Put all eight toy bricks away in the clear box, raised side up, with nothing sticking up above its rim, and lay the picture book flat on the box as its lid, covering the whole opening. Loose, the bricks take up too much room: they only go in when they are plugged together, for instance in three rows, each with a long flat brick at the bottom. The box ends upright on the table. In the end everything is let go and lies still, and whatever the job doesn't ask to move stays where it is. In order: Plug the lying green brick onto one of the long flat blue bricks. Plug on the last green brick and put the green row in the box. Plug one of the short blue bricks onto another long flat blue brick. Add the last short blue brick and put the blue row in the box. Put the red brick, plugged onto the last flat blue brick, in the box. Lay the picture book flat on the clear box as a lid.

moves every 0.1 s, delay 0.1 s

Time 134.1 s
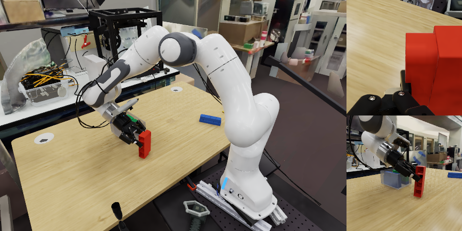C533 R470655423575553461456496410055e510547422

R496495501502501495490
R496495501502501497490
R497495501502501498490
R497495500502501498490
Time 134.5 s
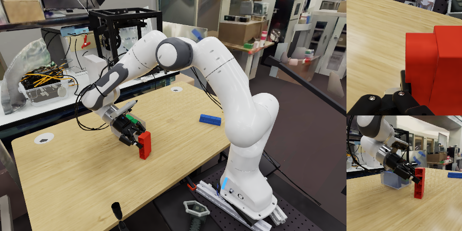C533 R470656423577551461456497410055e507551423

R498495500502501498490
R498495500502501498490
R498497500
R499498499
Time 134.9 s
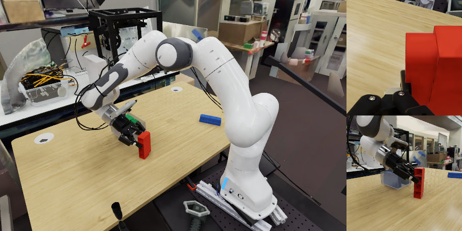C533 R469655424577551461455499411055e507551423

R500500499
R501501499
hold
R501501500
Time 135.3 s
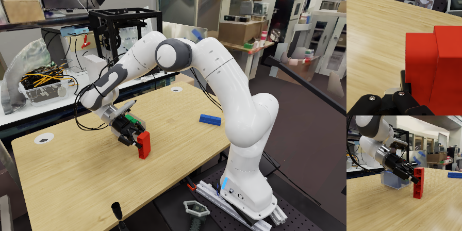C533 R469656424577551461455500411055e507552423

hold
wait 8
R501501500500500500522
R501501500500500500522
R501501500500500500522
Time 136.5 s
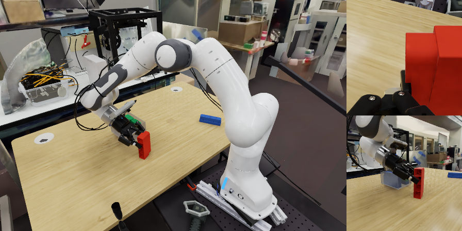C533 R469656424577550461455500411059e507552423

R500500499500500500514
R499498499500500500505
R498497500
R498497500
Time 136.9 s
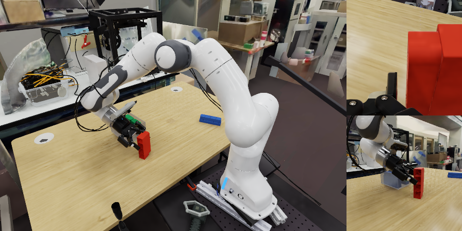C533 R470657424578549461455500411076e506553423

R499497500
R500497500
R500498500
R501498499
R501498499
R497495501
R494492503
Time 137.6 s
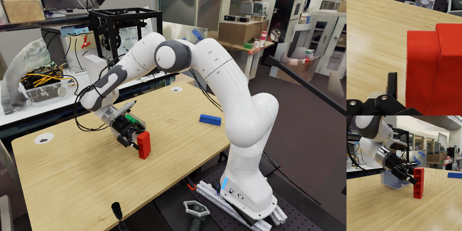C533 R469656424578550461455500411076e506553423

R484484508499500502500
R475479513498500503500
R471471519493498512500
R469467522488496520500
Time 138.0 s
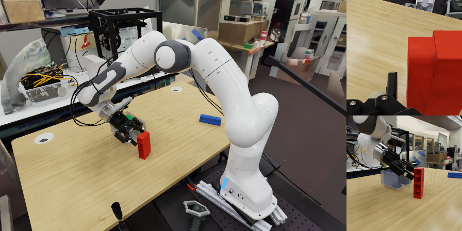C533 R465651426577551461455500411076e507552423

R479466522480492532490
R491464520474490540490
R503468517471487547487
R515473512470485551494
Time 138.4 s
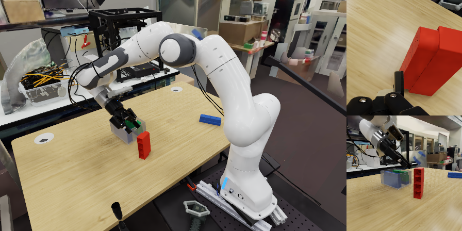C533 R457641433564564456466472410065e512547425

R525482506472483552490
R530489501473482553495
R532497498476481553494
R532503496479482553500
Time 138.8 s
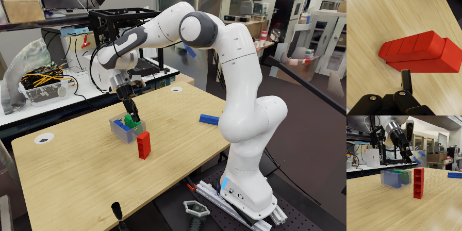C533 R461634438536573442503437422054e529533426

R530510496483483553500
R528515496486484553500
R525520497490485554500
R522524497492487554500
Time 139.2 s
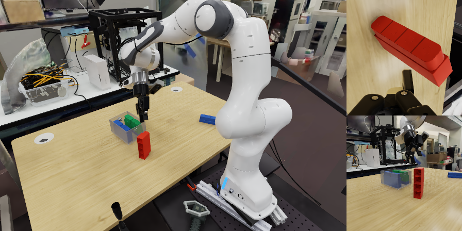C533 R468635439509571430548435441052e542525424

R519529498496489554500
R516532498498491554500
R512535496501493550500
R508537494503495546500
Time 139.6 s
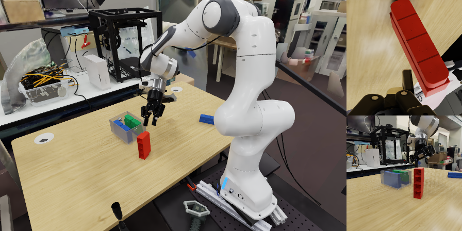C533 R473642440482562423581465453052e549523426

R502532493504498534500
R498527493503499525500
R496517495503500515500
R496510497503500509500
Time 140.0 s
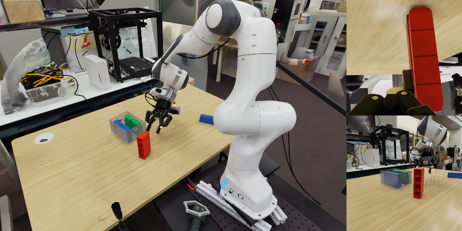C533 R476650438466553422589492456052e553525430

R496506499503501506500
R497504500503501505500
R498504501503501504500
R499504501503502504500
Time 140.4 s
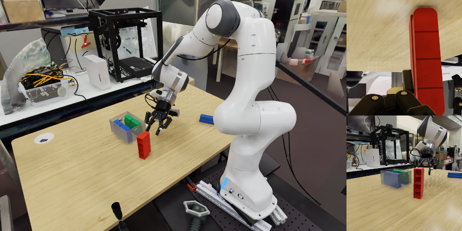C533 R475651437465552422590496457052e553526431

R500504501502502503500
R501503500
R501502499
hold
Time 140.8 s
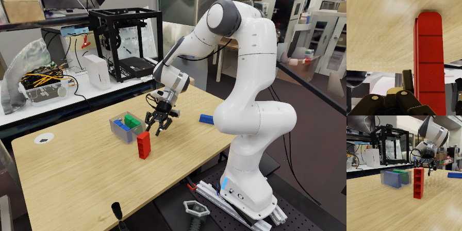C533 R475652438462553424589499455052e554526432

hold
hold
hold
hold
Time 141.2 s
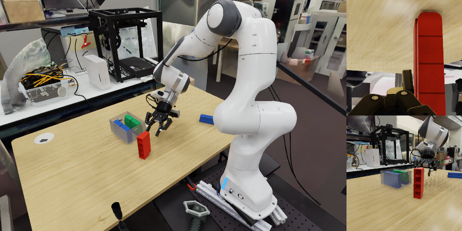C533 R474653437462553424589500455052e554526432

hold
R498501498500499500500
R496503495500498500500
R492507488500497500500
R489512481500496499500
R488516478500496499500
R488518477
R490515482
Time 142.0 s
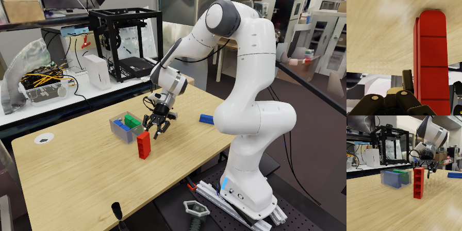C533 R472655433465553423591500458052e553527432

R493511488
R496507494e502506508
R497504498e503505507
R498503499
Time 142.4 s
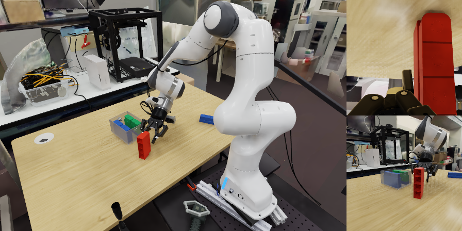C533 R470657429465554423591499459052e551528433

R500503500
R501503500
R501503500
R501502500500500500460
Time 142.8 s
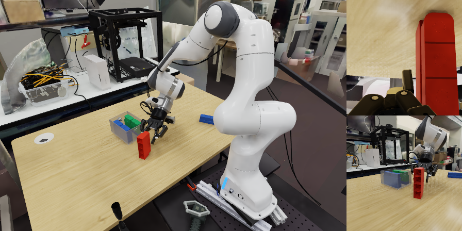C533 R470658429465553423591500458052e552528434

R501501500500499500460
R500500500500499500460
R500500500500499500461
R500499501500500500471
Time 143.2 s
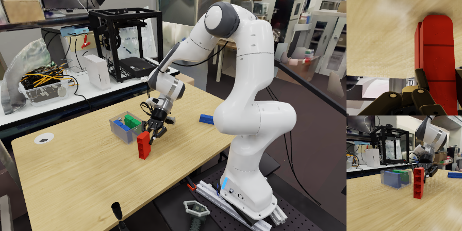C533 R470658428465553423591500459027e552529434

R500499501500500500475
R500500501500500500475
R499500501500500500475
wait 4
R500496501
R500492500
R506480504500501495490
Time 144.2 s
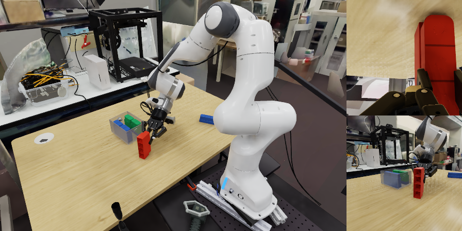C533 R470658429465553423591500459025e552528434

R513469508501502491490
R531459519502506480490
R548453528505509470490
R565456538508513460490
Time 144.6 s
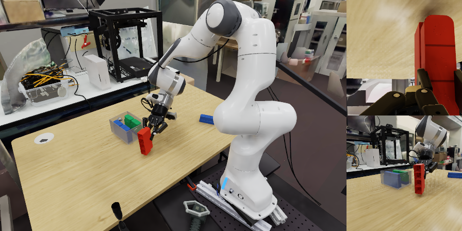C533 R473653433468556424589491456025e553525430

R575461543510516454490
R579468545512520452490
R579473545513523452490
R579478545515525453490
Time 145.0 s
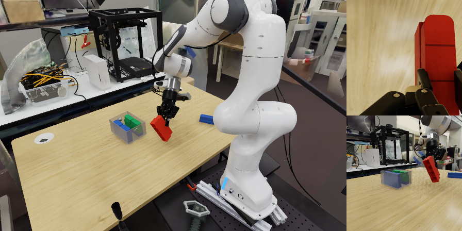C533 R493645448486575435570461441025e555517416

R578482545516526455490
R577485546519528456490
R577487546521529458490
R576490546523530460490
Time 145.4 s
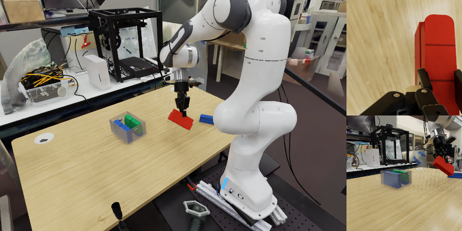C533 R517642464510586451531450419025e556515410

R575494547526530462490
R572501548528529465490
R569506547530528467490
R557514538527524473490
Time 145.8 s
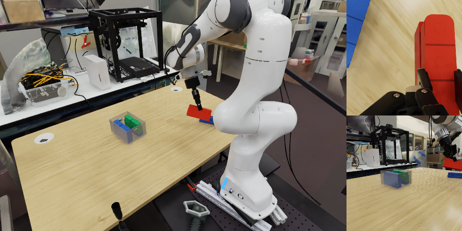C533 R540641479534588468490470405025e558514410

R547522530523520479490
R530522517515514487490
R518519509510510492490
R508512503505506496490
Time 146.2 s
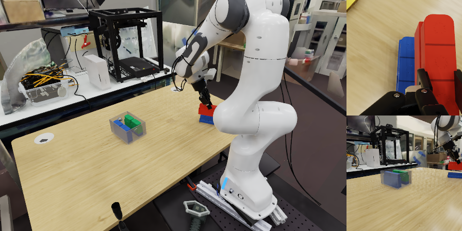C533 R554646489548585480469495405025e559516414

R503505500504504498490
R501501499502502499490
hold
hold
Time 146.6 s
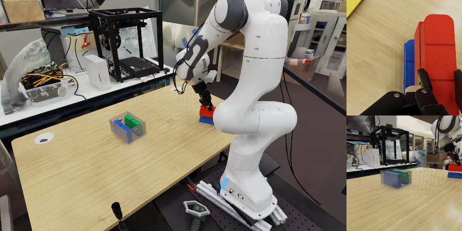C533 R555648490550584480466498406025e559517417

hold
hold
hold
hold
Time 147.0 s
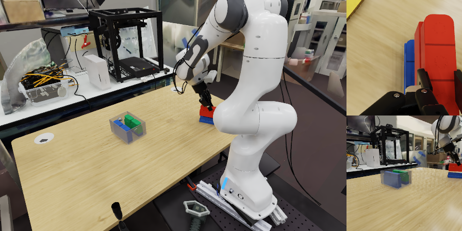C533 R555648490550584480465499406025e559517417

R501499499
R501499499
R501499498
R501499498
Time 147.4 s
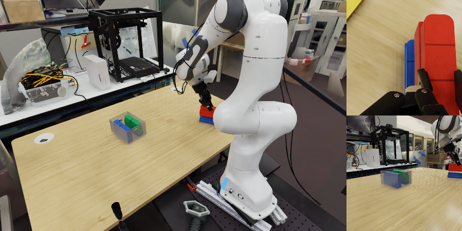C533 R555648490550584480465499406025e559517416

R501499498
R501498499
hold
hold
hold
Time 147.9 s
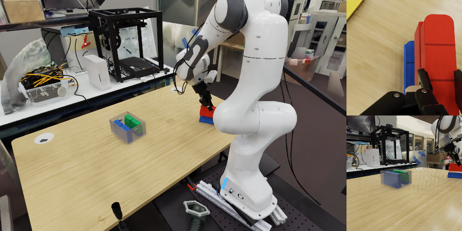C533 R555648490550584481465499406025e559517416

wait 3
R500502501
R500502502
R501504505498500501490
R502505507497500502490
R502505507497500502490
R501507509496499502490
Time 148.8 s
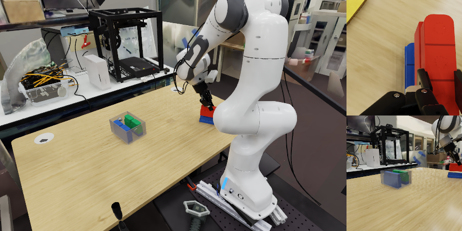C533 R556648490550584481465500406025e559516416

R500508511495499503490
R499508512495499503490
R499508512495499503490
R498507510495500503490
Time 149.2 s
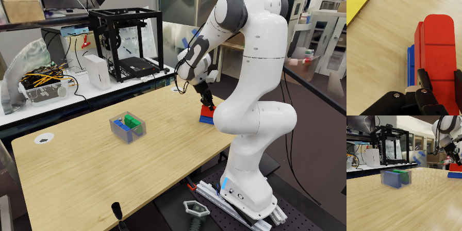C533 R557648491549585480465498406025e559517417

R498506508495500502490
R498505507496500502490
R498505505496500502490
R498504505496500502490
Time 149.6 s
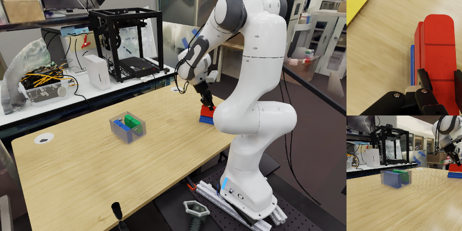C533 R557649492549585479465497406025e559518419

R498503504496500501490
R498502502497501501490
R498502500
R498502498
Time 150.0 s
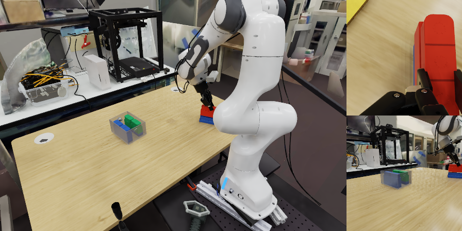C533 R557650494548585477465494406025e560519421

R499504498
R499506498
R500505498
R500506499
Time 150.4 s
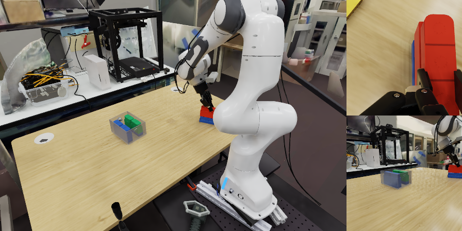C533 R557652493547585476465493407025e560520423

R500507500
R500507500
R500508501
R500509502
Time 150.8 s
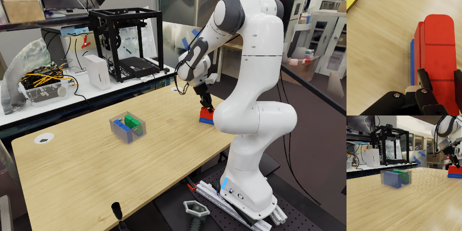C533 R557653493547584474465491407025e560520424

R500509502
R500510503503500499490
R501511504504500499490
R501511504504499499490
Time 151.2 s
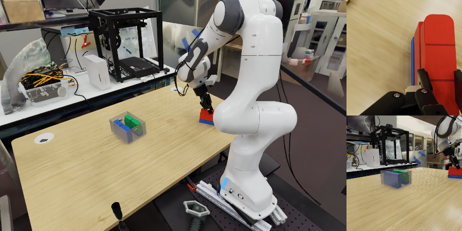C533 R556655492547584473465490407025e560521425

R501511505505500499490
R501514505505500499490
R501515505505500499490
R501517504504500499490
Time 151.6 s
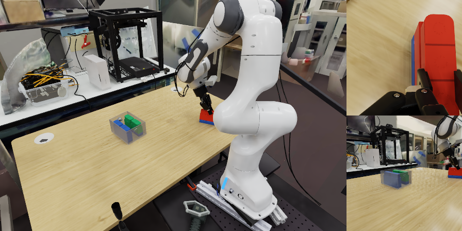C533 R556657492547584473465490407025e560522426

R500500500500500500490
hold
hold
hold
